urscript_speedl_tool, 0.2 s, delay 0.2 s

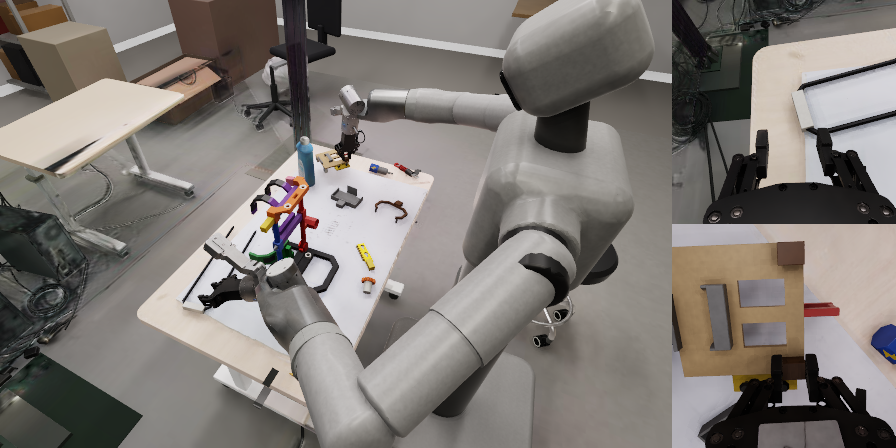R 39 756 1163, -6 96 26, 92 -5 39, 18. L -292 706 511, -80 52 30, 43 14 89, 37. Camera 844, 0 69 72, 100 0 0

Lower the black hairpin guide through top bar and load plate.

speedl(in_tool([-0.002, -0.004, 0.000, 0.00, 0.00, -0.01]), a=5) # right
rq_move(255) # right
speedl(in_tool([-0.081, 0.035, 0.109, 0.16, 0.03, -0.30]), a=5) # left
rq_move(117) # left
